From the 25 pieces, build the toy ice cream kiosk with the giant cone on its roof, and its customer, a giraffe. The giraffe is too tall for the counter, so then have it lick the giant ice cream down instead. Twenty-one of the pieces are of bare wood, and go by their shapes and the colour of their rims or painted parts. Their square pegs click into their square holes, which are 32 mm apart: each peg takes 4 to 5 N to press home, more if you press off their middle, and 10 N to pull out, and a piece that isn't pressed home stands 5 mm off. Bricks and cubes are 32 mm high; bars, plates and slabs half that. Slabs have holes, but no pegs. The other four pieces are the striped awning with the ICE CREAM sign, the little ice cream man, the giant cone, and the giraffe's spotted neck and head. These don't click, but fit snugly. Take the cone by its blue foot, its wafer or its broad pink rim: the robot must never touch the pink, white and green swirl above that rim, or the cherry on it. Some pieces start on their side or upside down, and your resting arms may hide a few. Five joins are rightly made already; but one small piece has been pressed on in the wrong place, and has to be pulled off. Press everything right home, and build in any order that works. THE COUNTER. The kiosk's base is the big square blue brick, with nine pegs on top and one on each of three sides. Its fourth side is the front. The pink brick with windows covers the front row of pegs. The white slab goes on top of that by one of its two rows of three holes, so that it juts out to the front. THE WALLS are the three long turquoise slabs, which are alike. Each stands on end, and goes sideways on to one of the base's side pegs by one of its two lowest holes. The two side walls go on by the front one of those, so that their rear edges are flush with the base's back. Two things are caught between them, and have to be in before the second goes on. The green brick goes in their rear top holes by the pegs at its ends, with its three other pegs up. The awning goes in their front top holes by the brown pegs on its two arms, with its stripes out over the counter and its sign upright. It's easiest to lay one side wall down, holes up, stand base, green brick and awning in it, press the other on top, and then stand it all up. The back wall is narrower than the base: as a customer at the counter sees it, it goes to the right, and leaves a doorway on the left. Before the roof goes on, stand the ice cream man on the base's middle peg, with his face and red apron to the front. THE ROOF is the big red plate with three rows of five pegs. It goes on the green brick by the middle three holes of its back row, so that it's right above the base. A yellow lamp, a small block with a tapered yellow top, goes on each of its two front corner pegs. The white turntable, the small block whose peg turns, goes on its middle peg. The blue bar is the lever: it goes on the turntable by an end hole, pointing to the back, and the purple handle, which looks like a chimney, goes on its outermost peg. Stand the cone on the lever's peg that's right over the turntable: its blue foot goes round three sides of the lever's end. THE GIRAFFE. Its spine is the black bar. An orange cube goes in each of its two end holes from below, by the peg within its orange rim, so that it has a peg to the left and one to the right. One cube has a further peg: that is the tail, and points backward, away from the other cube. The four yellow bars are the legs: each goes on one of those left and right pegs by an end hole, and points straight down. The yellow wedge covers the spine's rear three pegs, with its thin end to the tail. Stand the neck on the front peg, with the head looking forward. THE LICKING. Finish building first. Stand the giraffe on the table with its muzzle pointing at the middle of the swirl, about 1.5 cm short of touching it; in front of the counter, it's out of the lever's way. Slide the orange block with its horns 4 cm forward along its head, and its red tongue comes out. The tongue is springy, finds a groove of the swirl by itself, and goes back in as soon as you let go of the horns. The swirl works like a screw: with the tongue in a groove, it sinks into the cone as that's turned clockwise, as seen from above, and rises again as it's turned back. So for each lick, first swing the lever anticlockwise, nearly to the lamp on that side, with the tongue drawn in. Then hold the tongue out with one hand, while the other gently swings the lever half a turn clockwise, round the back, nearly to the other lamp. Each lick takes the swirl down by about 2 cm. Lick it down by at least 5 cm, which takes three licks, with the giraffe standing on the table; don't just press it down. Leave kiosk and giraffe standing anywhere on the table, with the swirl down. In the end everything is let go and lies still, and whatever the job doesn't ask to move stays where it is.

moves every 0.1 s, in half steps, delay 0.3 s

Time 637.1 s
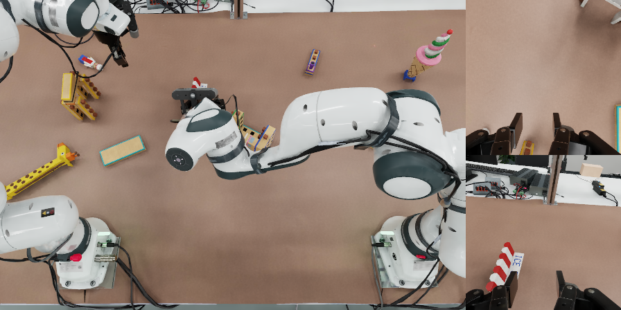C570 R476712382513560579599485495050e576627305 L396714417500600501535501406051e370603307

R596448518468504483500 L526398508502512514500
R590458513468504485500 L524390504502512516500
R562476503476502490500 L516414498502508512500
R558482503476502492500 L518414496502510514500
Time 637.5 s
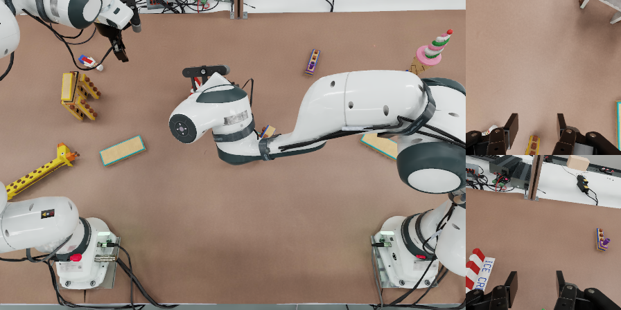C570 R490702386524567570596474492050e583620306 L399706419494600502530503405051e371603306

R562484505472502494500 L518414496502512514500
R572482509468502491500 L522404498502514516500
R556482509474500496500 L520422498500512512500
R560482511474500496500 L524418498502514514500
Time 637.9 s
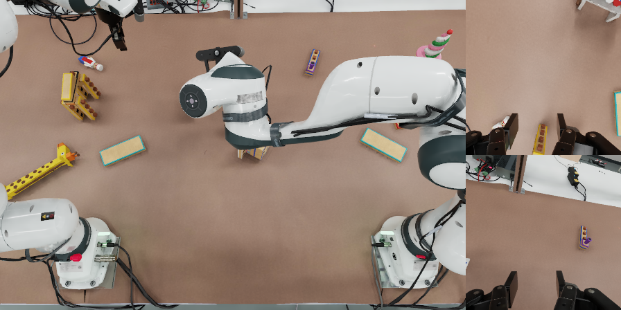C570 R501698389530572563594468492050e589614306 L401694419487599504524507403051e373602304

R566486509472500498500 L528416498502518518500
R576486511468500497500 L534408501504522520500
R554488507476498500500 L530428498502518514500
R558488509476498502500 L532432499502520514500
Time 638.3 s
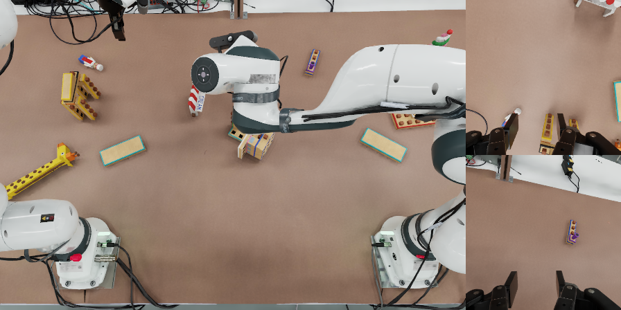C570 R512695392534577554593463494050e594611306 L404682420479597507517511402051e375602303

R560494509472498504500 L530434500502524516500
R570496511468498503500 L534428501502528520500
R578498521468496505500 L542428501502532520500
R580498525470496510500 L546430501502532520500
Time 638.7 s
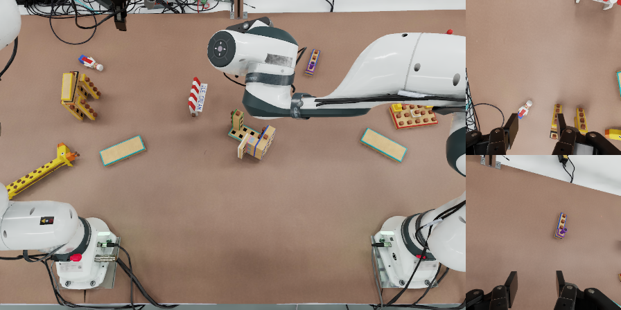C570 R523693395537581545592460497050e600608306 L409672420471595513508516402051e378601303

R578502523470496512500 L544438501502534520500
R576504523472494514500 L544446503502534520500
R574508525474494516500 L544452503500534520500
R572508525476494516500 L544456503500534520500
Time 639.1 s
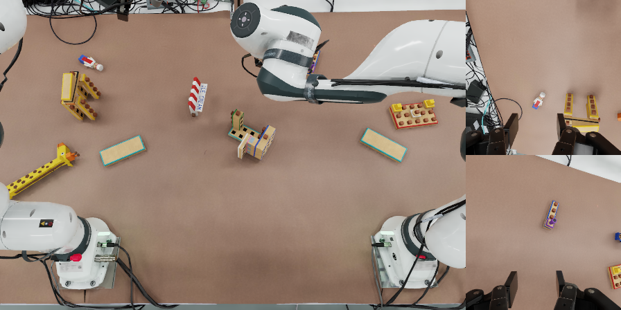C570 R538694399538587533592460502050e606606306 L415662421463590522493521402051e380601302

R572510527476494518500 L546462503500534518500
R572512527478492520500 L548466505500534518500
R570512529480492522500 L548470505500536516500
R570514531482492524500 L550476507500536516500
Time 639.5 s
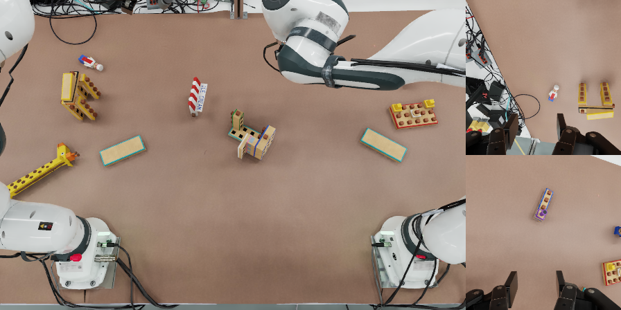C570 R552696402535591521593463507050e611604306 L422655421458585532476523406051e382601301

R570514531484492524500 L552482509502538516500
R568514531484492526500 L552486511502538516500
R565514533486492526500 L554498509502538514500
R565516535488492526500 L554506507502540514500
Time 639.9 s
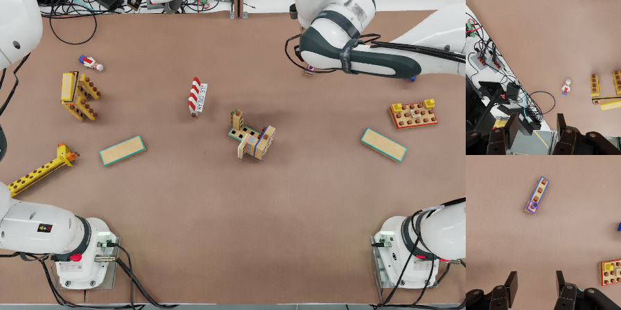C570 R566700406529595512594470513050e616602306 L429651421456580541460523411051e384601300

R563516539490492528500 L552510505502540516500
R563518539494492528500 L550516501500540516500
R563520539496492528500 L548518497500540516500
R563520539498492528500 L548520497502538516500
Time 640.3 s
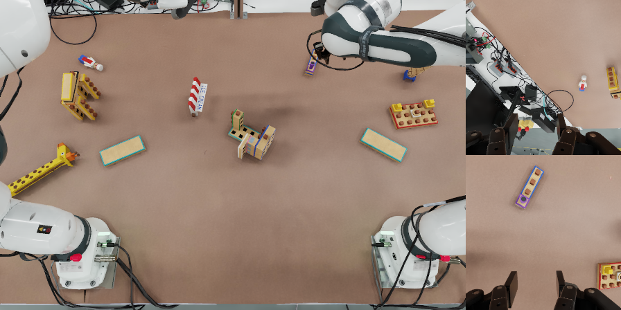C570 R579705410521598504596479517050e621602307 L438651423459576550444522420051e385601299

R559522537498492528500 L554532493502544516500
R555524537500494526500 L560544487502548518500
R531514533504494520500 L540536485502538514500
R516510530504496518500 L534542477502538514500
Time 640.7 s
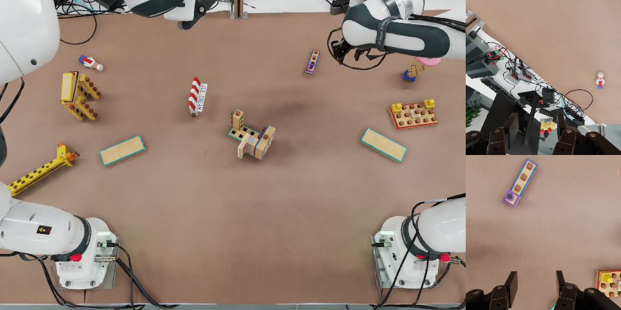C570 R592710413511599499597489520050e624602308 L447655424464573559429520432051e386601299

R504508530506496516500 L532546473502540514500
R498504530506496516500 L526542472502536514500
R497502532506496514500 L521552466500534514500
R497500532506498514500 L519558462500536514500
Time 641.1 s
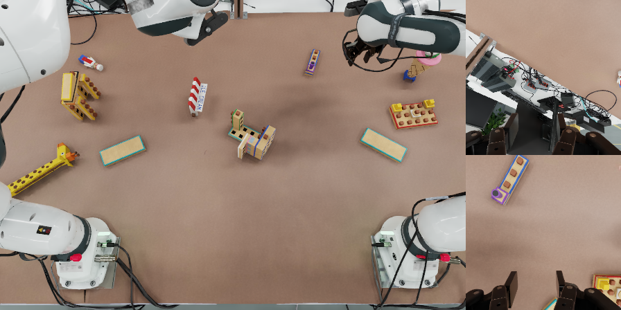C570 R599714414506600497597495522050e627602308 L456663423473570566416517448051e386601298

R495498534506498512500 L517560462500534514500
R491496534506498512500 L509566458500534514500
R489494532506498512500 L503568454500532512500
R487494532506498512500 L499558458500528510500
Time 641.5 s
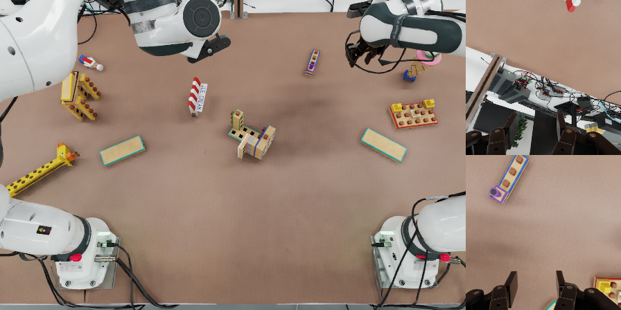C570 R600715414504600497597496522050e627602308 L462673419482569570408514463051e385600296

R487494532506498510500 L491556458500524510500
R487492532506498510500 L485556456502522508500
R487492532506498510500 L485560454502522506500
R487492532506498510500 L483566452502522506500
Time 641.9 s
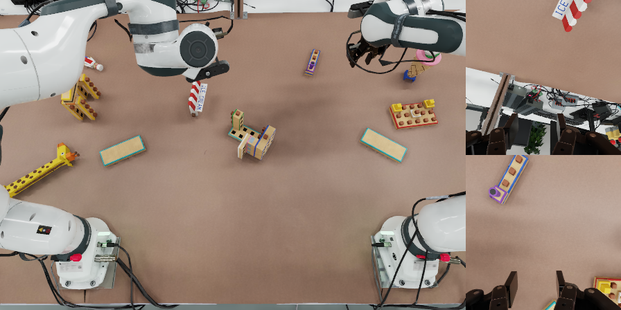C570 R601716414504600497597497523050e627602308 L466685413489569571403509477051e385600296

R487492532506498510500 L481558456502518504500
R487492532506498510500 L479548462502514504500
R490494530504498508500 L477538468502510502500
R492496524502500506500 L478532470502510502500
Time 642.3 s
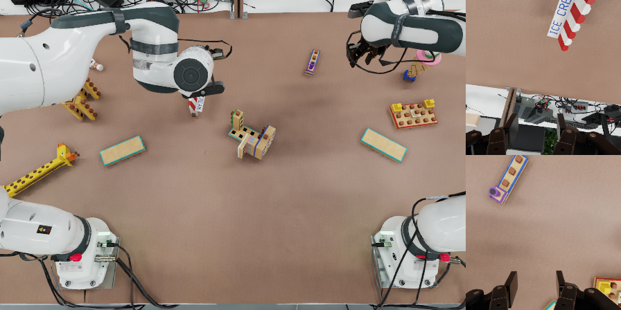C570 R600715414503600498597497523050e627602309 L466697407496569572401506488051e385600295

R492498516 L478532472500510502500
R492500512 L478534472500510502500
R492500510 L480536472500510502500
R494500510 L480538472500510502500
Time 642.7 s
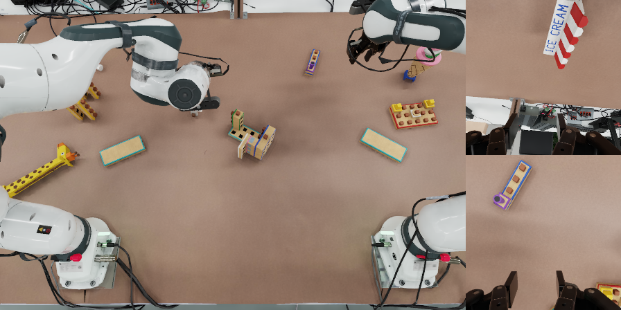C570 R600715417500600499597500523050e627602309 L465705402499569572400504494051e385600295

R494500510 L482536474500510502500
R494500508 L484536476500510500500
R494500506 L486532480500508500500
R496500506 L486532482498508500500
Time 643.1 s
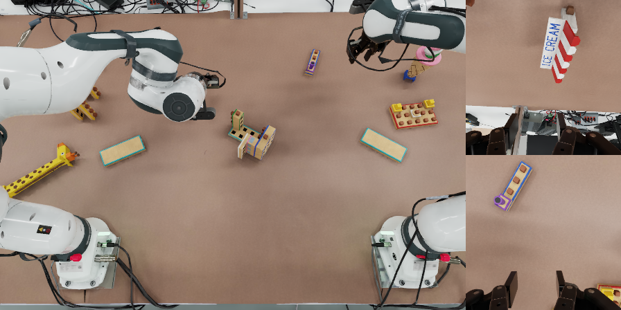C570 R600715417500600500597500523050e627602309 L464712397502569572400502500051e385600295

R496500504 L488530484498506500500
R496500502 L488532486498506500500
R498500502 L490534486498506500500
L490536486496508500500
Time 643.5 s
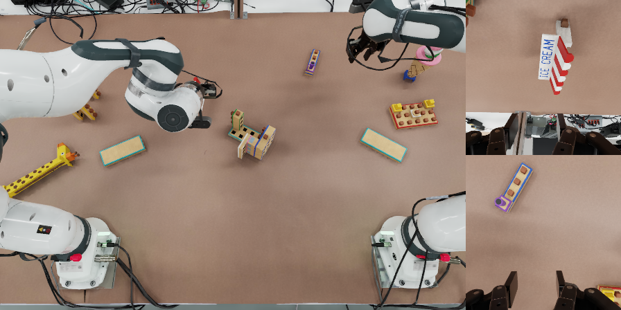C570 R599715418499600500597501523050e627602310 L462717394504569572400502505051e384600295

L492538486496508500500
L492538486496508500500
L492538486496506500500
L492538484496506500500
